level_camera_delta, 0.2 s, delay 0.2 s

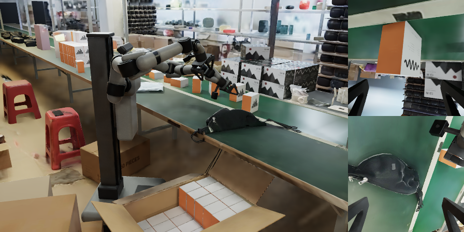R 168 339 1574, 32 89 32, 57 -45 69, 89. L 361 503 1805, 75 64 19, -31 8 95, 89. Camera 1092, 0 34 94, 100 0 0

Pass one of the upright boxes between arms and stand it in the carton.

R500500500500500500500 L499499488510504494500
